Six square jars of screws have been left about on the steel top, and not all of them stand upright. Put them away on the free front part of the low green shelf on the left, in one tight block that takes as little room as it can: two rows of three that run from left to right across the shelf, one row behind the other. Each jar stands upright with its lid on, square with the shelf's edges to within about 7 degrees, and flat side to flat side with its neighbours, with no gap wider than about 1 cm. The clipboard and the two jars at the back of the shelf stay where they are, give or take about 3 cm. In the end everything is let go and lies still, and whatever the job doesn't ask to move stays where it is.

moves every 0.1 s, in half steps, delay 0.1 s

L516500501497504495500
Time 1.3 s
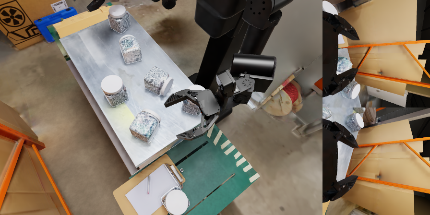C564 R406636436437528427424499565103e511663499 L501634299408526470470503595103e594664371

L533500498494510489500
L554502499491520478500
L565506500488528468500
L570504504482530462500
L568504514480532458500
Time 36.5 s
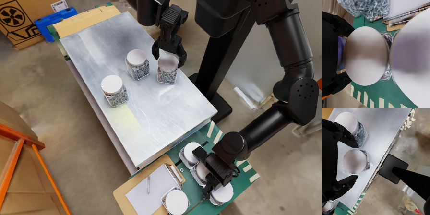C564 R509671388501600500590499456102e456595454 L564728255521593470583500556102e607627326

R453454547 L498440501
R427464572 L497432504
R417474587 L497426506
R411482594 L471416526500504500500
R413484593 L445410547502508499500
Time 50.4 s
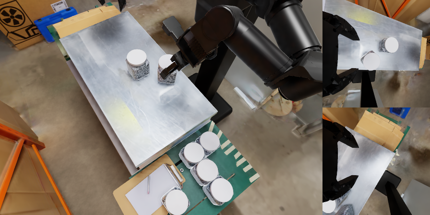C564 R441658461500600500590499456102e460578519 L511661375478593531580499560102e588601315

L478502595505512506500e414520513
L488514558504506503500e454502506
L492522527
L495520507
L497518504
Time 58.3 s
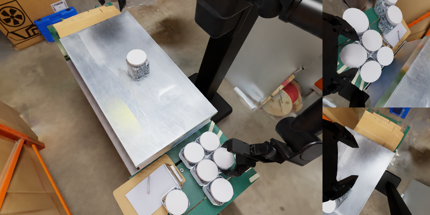C564 R441658461500600500590499456102e460578519 L566714287458591507519501598102e633594329

L512510510
L513512507
L510510506
L507506505
L504504503
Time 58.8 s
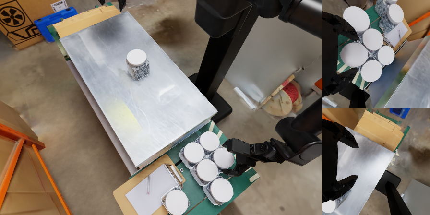C564 R441658461500600500590499456102e460578519 L568715288459591508519500598102e633594329

L502502504
hold
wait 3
L502484499
L500466500
L488434504498502501500
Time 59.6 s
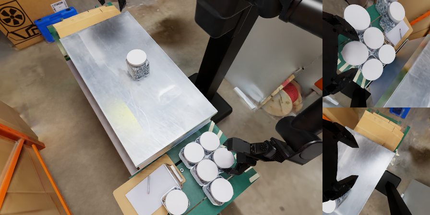C564 R441658461500600500590499456102e460578519 L569713289461592509520499598102e635593330

L477414512496506502500
L458394527494516501500
L447388541490526498500
L436384550488534499500
L438388555489538497500
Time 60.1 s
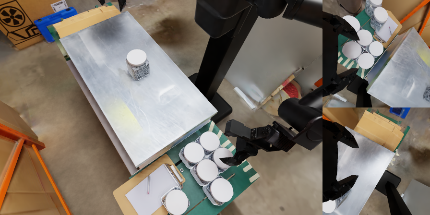C564 R441658461500600500590499456102e460578519 L559687300467594512540502592102e640586335

L431400563489538497500
L424410569488538499500e487484489
L417428579489540497500e473492474
L418444588490540494500
L412458598491542496500
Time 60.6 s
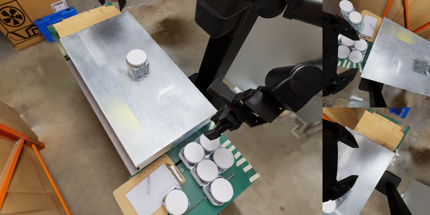C564 R441658461500600500590499456102e460578519 L543669317475596513565507575102e635585332

L407462598489542497500
L406470601491542496500
L402474606492544497500
L402480606492542497500
L401484608494542497500
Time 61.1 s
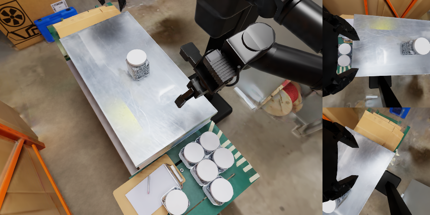C564 R441658461500600500590499456102e460578519 L522663339485598510587508548102e611596320

L403490612494544497500
L403492607492542497500e332538493
L405492604491542496500e334516510
L406494606493542495500
L406492601491542496500
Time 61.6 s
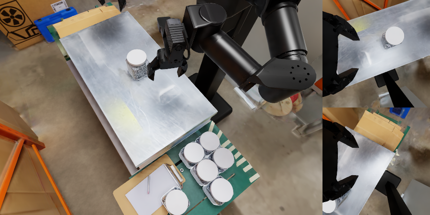C564 R441658461500600500590499456102e460578519 L500662365494600508599505513102e572604319

L405492599489540497500
L408494600489534497500e361456562
L408494600491530496500e371452572
L420494580493524499500
L434500568496518500500
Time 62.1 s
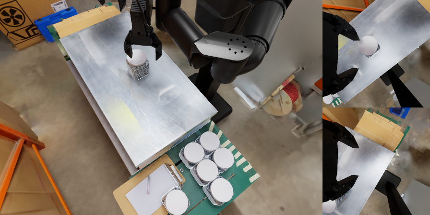C564 R441658461500600500590499456102e460578519 L476662390499600501599501484102e541599332

L461512543497510499500e453480540
L479518525e475482525
L490516503
L496516502
L498510501
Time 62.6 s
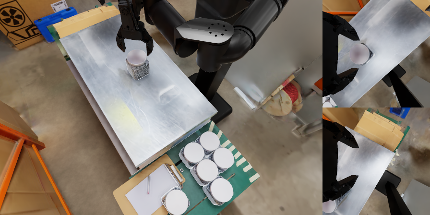C564 R441658461500600500590499456102e460578519 L472666395500600500598501481102e533597338

L501506502
hold
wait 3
L498512501
L498526501500498500500
L500530500
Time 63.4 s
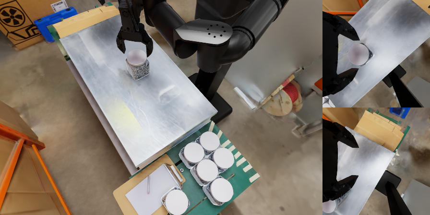C564 R441658461500600500590499456102e460578519 L472670395499600500598501481102e533599338

L503528501
L500520500
L500518500
L500512500500500500466
L501508502499500498466
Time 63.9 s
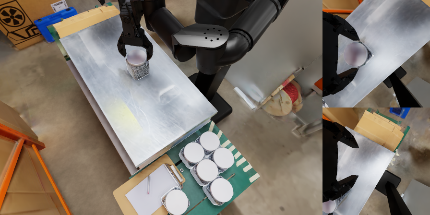C564 R441658461500600500590499456102e460578519 L472674395500600500598500482098e533601339

L500502500500500500471e496492502
L500502500500500500479
L502500499500500500479
L502498499499500498479
L502486499
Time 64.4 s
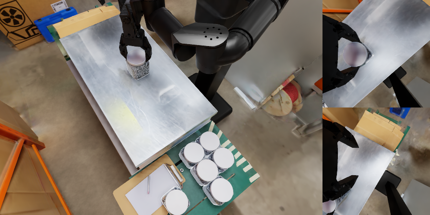C564 R441658461500600500590499456102e460578519 L472674395500600500598500482090e534600338

L502474499
L519466476501496502490
L530460453500492504490
L553466420500480504490
L570472405500472504490
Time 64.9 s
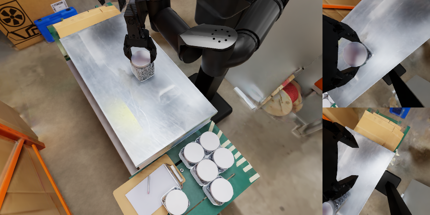C564 R441658461500600500590499456102e460578519 L483670384502600500600498491090e544598330

L580478395500466504490
L579480396500466504490
L579482396500466504490
L579484396500464504490
L580486395498464505490
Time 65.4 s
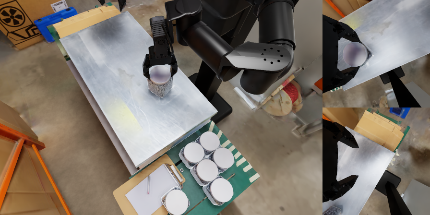C564 R441658461500600500590499456102e460578519 L506669359502600501598498520090e572597318

L580488395498464505490
L582488394499464503490
L582488394499462503490
L582488394499464503490
L584490393497464504490
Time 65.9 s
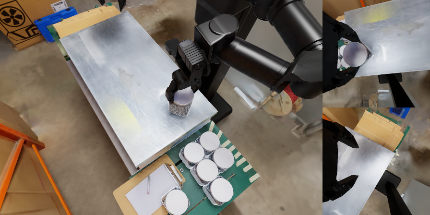C564 R441658461500600500590499456102e460578519 L526669337502600501589498546090e601595316

L584490393497462504490
L584488393497462504490
L584488393497464504490
L585490390497462504490
L585492390497462504490
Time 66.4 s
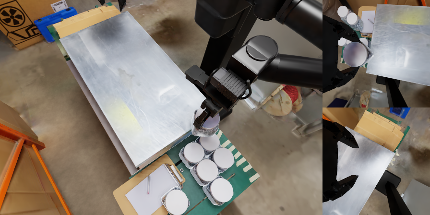C564 R441658461500600500590499456102e460578519 L549669312502600501571497571090e626592325

L585492390497462504490
L585494390497464504490e545478535
L583494391496464505490e535476527
L588500393496464502490
L592508395499462503490
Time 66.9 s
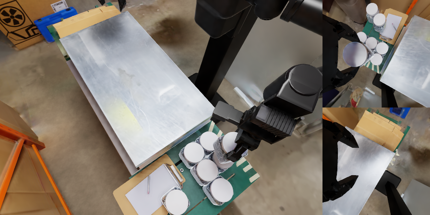C564 R441658461500600500590499456102e460578519 L571670286501600501546498589090e637590332

L586518396497466504490
L585526399496468502490
L560562433498474501490
L533596460499480503490
L504600491502490504490
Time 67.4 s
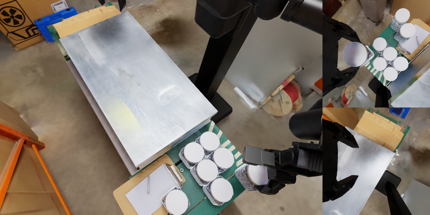C564 R441658461500600500590499456102e460578519 L589688267501600501522499598090e635591331

L494586497500494500490
L485558497
L478540498
L481524494
L486514494
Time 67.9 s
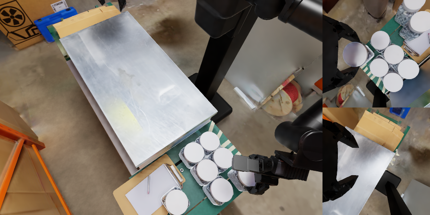C564 R441658461500600500590499456102e460578519 L588702268502600501520498598090e631594327

L490504494
L491496491
L491492491
L491492491
L489492492
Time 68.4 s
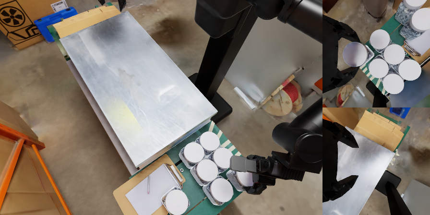C564 R441658461500600500590499456102e460578519 L588703268502600501520498598090e630594327

L489492492
L492492493
L492492493
L495494496
L499498498
hold
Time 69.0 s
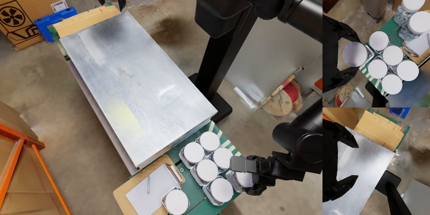C564 R441658461500600500590499456102e460578519 L587702267501600500520499598090e629595326

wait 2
L494520501
L488540504
L487554509
L490558512
L495546507
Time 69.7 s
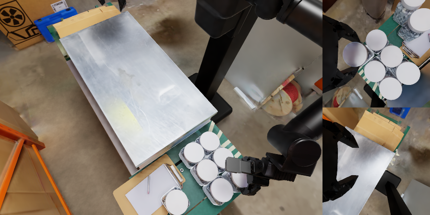C564 R441658461500600500590499456102e460578519 L583711267500600500520500598090e625596324

L499536507
L501526506
L501520506
L503514505500500500514
L505510504500500500514
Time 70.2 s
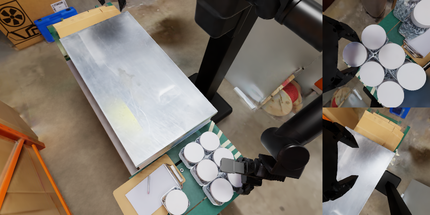C564 R441658461500600500590499456102e460578519 L582715268499600499520501598093e622598323

L506508503502500499511
L506508508501500497506
L507510510
L507510510
L509508509
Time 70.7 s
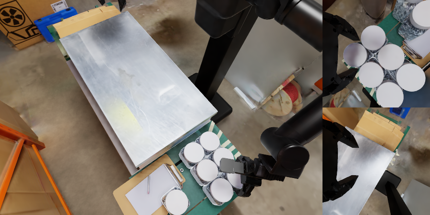C564 R441658461500600500590499456102e460578519 L582715267499600499519502598102e622598323

L507508510
L504506507
L504504503
hold
hold
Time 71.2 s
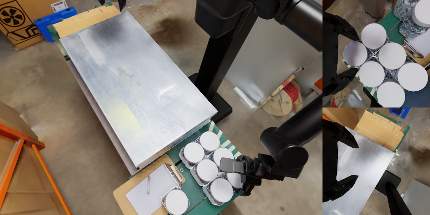C564 R441658461500600500590499456102e460578519 L583716268500600499520501598102e623598323

hold
L500482500
L500462500
L495428496
L495404494
L519392490
L545390488
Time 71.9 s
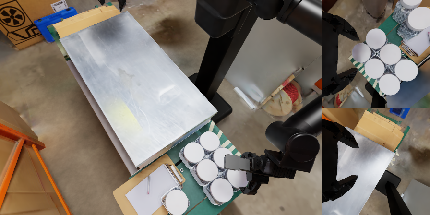C564 R441658461500600500590499456102e460578519 L585699269501600501521499598102e630594327

L556410486
L544430488
L531450495
L524462494
L515474494e509484509
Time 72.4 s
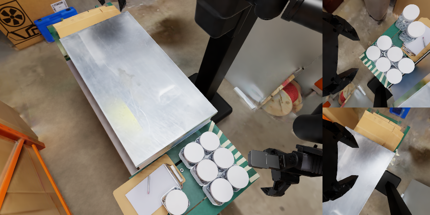C564 R441658461500600500590499456102e460578519 L596683268500600500520500598102e639590334

L511480494e505486504
L511492499
L507498501
hold
hold
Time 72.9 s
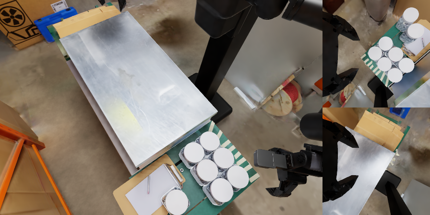C564 R441658461500600500590499456102e460578519 L597681267500600500519500598102e640588335

hold
hold
hold
hold
hold
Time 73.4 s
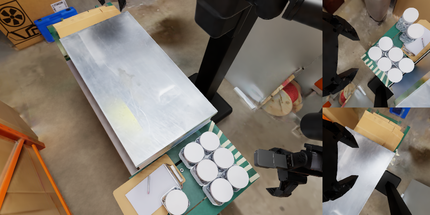C564 R441658461500600500590499456102e460578519 L597681267500600500519500598102e640588335

hold
hold
hold
hold
hold
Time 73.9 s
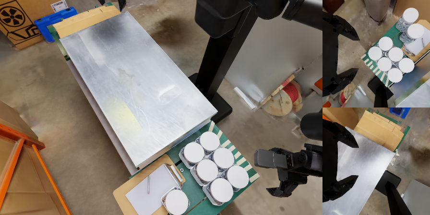C564 R441658461500600500590499456102e460578519 L597681267500600499519501598102e641588335

done
